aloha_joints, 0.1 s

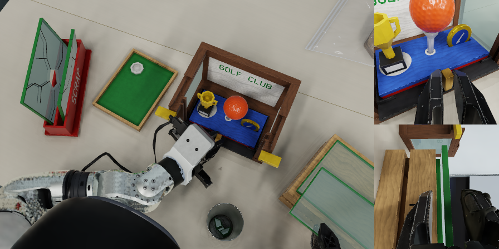R joints -39 -84 97 -4 -22 -1 -73, 242 -199 81, 82 58 1, -1 0 100, 30. L joints -33 35 -51 -20 -46 21 43, 319 17 41, 88 -34 -34, -36 -93 0, 12. Camera 99 -34 681, 32 17 -93, 46 -89 0
[-0.568, 0.610, -0.889, -0.353, -0.806, 0.360, 0.752, 0.14, -0.684, -1.469, 1.698, -0.068, -0.389, -0.011, -1.281, 0.36]

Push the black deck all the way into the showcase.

[-0.604, 0.571, -0.875, -0.289, -0.812, 0.369, 0.761, 0.00, -0.671, -1.467, 1.691, -0.065, -0.393, -0.010, -1.282, 0.36]
